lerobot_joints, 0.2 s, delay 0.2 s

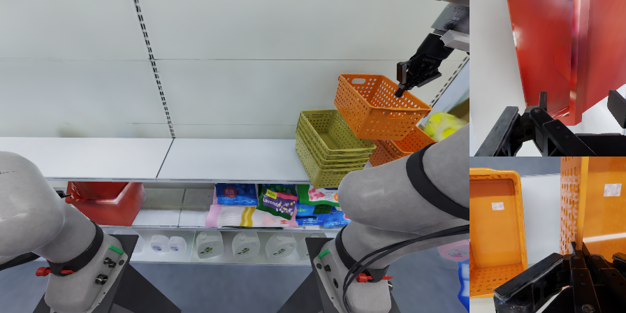R joints -7 -15 -23 -120 4 101 -26, 405 -580 351, -2 20 -98, 6 98 20, 3. L joints -39 -71 138 -153 12 194 14, 255 689 -90, 75 -1 -66, -66 -1 -75, 68. Camera -208 -53 638, 73 2 -69, 2 -100 -1
{"right_j1.pos": -6.5, "right_j2.pos": -14.7, "right_j3.pos": -22.7, "right_j4.pos": -120.4, "right_j5.pos": 3.8, "right_j6.pos": 100.6, "right_j7.pos": -25.6, "right_grip.pos": 4, "left_j1.pos": -38.6, "left_j2.pos": -71.1, "left_j3.pos": 137.7, "left_j4.pos": -153.2, "left_j5.pos": 12.5, "left_j6.pos": 193.5, "left_j7.pos": 13.8, "left_grip.pos": 78}

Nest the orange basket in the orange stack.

{"right_j1.pos": -13.0, "right_j2.pos": 7.1, "right_j3.pos": -31.9, "right_j4.pos": -98.3, "right_j5.pos": 10.3, "right_j6.pos": 94.4, "right_j7.pos": -44.1, "right_grip.pos": 0, "left_j1.pos": -38.6, "left_j2.pos": -71.1, "left_j3.pos": 137.7, "left_j4.pos": -153.2, "left_j5.pos": 12.5, "left_j6.pos": 193.5, "left_j7.pos": 13.8, "left_grip.pos": 77}
